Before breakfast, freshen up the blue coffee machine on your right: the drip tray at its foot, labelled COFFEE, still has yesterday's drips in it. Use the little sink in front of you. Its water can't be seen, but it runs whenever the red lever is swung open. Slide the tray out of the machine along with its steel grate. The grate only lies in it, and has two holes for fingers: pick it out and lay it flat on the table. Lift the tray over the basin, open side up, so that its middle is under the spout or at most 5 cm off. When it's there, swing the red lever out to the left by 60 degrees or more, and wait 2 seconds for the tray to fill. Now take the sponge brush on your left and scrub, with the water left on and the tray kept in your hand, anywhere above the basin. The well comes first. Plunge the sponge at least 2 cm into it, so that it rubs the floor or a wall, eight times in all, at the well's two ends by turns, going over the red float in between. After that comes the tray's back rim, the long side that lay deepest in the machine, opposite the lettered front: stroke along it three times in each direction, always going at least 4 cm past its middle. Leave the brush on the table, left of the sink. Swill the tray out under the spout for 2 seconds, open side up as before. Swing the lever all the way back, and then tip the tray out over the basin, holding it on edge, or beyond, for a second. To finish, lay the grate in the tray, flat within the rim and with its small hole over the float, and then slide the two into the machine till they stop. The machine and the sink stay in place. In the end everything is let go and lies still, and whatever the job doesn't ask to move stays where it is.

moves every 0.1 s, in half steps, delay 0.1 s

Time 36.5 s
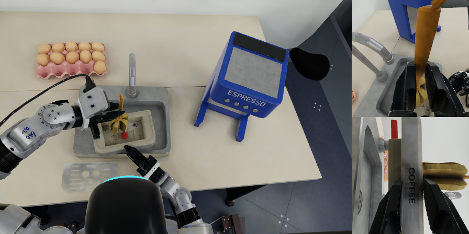C563 R490691317419490558503401487021e546695251 L485649323583538541539513409011e426633272

L491488484506508497490
L512484490505508496490
L511486492505508496490
L510486494505506496490
L510486494505506496490
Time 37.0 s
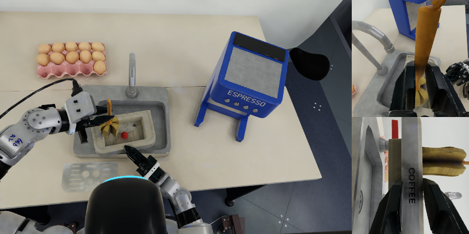C563 R490691317419490558502401487021e546695250 L483650321584538540537514408012e423634267

L506488497
L506492497
L503496499
hold
hold
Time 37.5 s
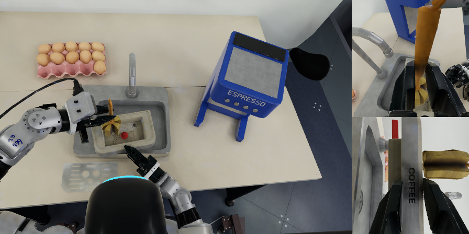C563 R490691317419491558502401487021e546695250 L484648321585536538535515408012e423635268

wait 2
L497534505
L496570512
L493592514
L492588511
L495554506
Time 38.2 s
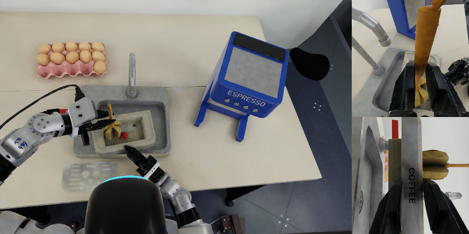C563 R490691317419491558502401487021e546695250 L483659323585535538536513408012e423637268

L495526504
R499494497 L496480498
R499494497 L498448490
L502422483
L507412479
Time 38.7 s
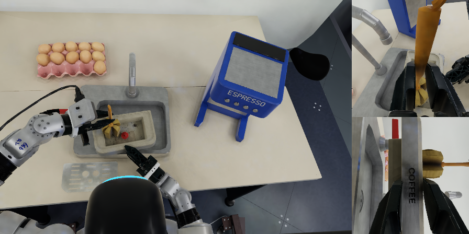C563 R490691317419490559502401487021e546695250 L483657323585535539535517408012e423637269

L537440495
L564468511495498502490
L584502526495496502490
L583516532497494501490e548514573
L546552533497494501490e527536548
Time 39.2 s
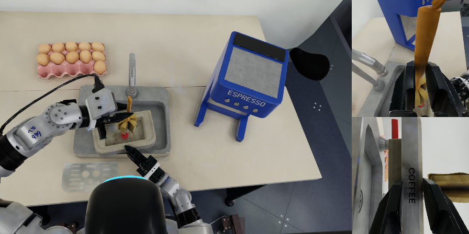C563 R490691317419490558502401487021e546695250 L496647323586536537533516407012e428634275

L511576531
L488582527504494500490
L495578518
L498552508
L501524503
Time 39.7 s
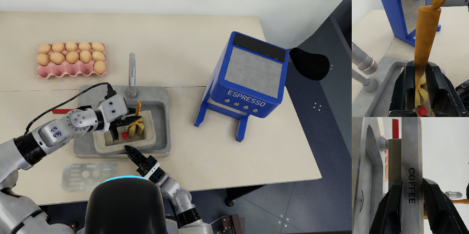C563 R490691317420492559501401488021e546695250 L500662328585535538536513408012e431642281

R500494500 L498482495
R500496500 L501448489
L499420484
R501504503 L501406480
R501504503 L466436475
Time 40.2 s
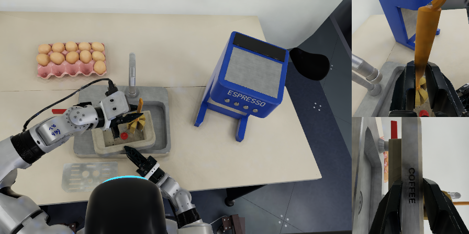C563 R490690317419490558503401487021e546695250 L500653327585535539535516408012e431639280

R501502503 L431464473
L408496469
L410514464
L441550483
L475576500
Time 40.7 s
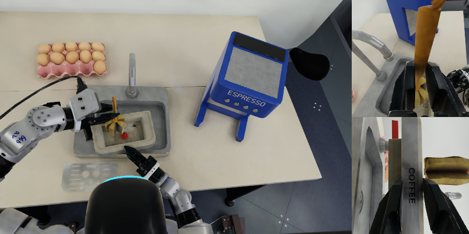C563 R490691317419491558502401487021e546695250 L482649322584535541539514409012e424637270

L500590509503506504490e494546508
L498586512e497546510
L498548508505502503490
L496514507508500502490
R499494497 L496474498
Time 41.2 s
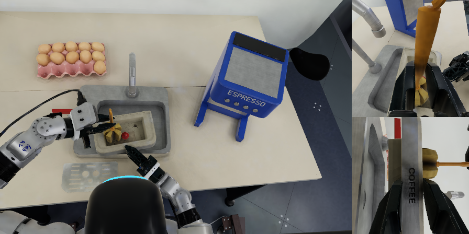C563 R490692318420492559501401488021e546695250 L483663323586535537534514407012e422642269

R499494497 L499444493
L501418485
R499506502 L506410480
R499504502 L537440495
L564468511493498501490
